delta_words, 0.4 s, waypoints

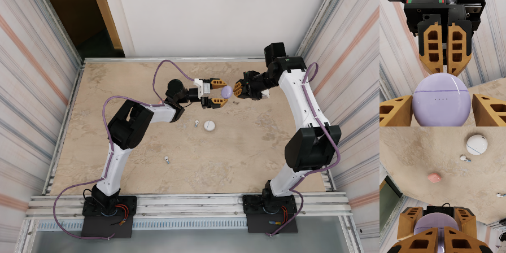R 173 698 535, -61 76 22, 6 32 -95, 3. L 131 712 543, 98 -18 -4, 2 31 -95, 49. Camera 939, 0 87 49, 100 0 0

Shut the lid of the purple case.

R left 4 up 19 near 3 tipaway 3 ccw 1 tipleft 1 close 1 L tipaway 0 close 43
